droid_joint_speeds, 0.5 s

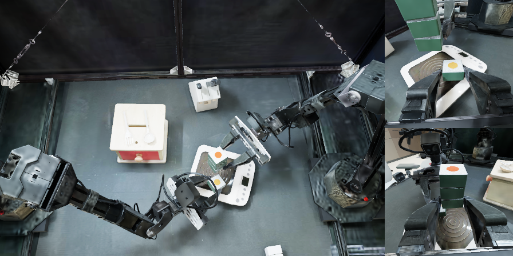R joints -46 16 52 -80 -79 22, 60 -104 119, -52 84 -12, 85 53 -1, 37. L joints -16 34 20 -65 -55 35, 8 -83 66, 52 -81 -27, -84 -54 -1, 37. Camera -265 -12 972, 45 -2 -89, -4 -100 0

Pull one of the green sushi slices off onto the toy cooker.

[0.00, 0.00, 0.00, 0.00, 0.00, 0.00, 1.00, 0.00, 0.04, -0.01, 0.02, -0.01, -0.03, 0.51]
